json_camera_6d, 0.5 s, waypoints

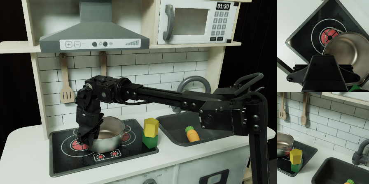R -121 120 516, -18 84 51, 40 -42 82, 7. Camera 358, 4 -93 -38
{"arm": {"position": [-0.121, 0.120, 0.516], "rotation": [-0.899, -0.352, 0.262, 0.401, -0.416, 0.816], "gripper": 0.007}}

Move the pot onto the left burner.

{"arm": {"position": [-0.117, 0.097, 0.505], "rotation": [-0.905, -0.345, 0.247, 0.385, -0.419, 0.822], "gripper": 0.000}}
